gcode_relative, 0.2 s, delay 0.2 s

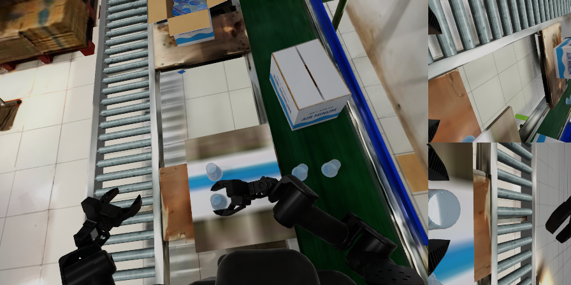R 298 132 152, -3 85 -53, 100 4 0, 71. L 368 443 185, 76 -31 -56, -37 -93 1, 94. Camera 160 -2 1032, 38 12 -92, -9 -98 -16

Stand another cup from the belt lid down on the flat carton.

T1 G91 G1 X0.7 Y-9.4 Z11.0 A-0.3 B0.1 C-0.2 S71.9
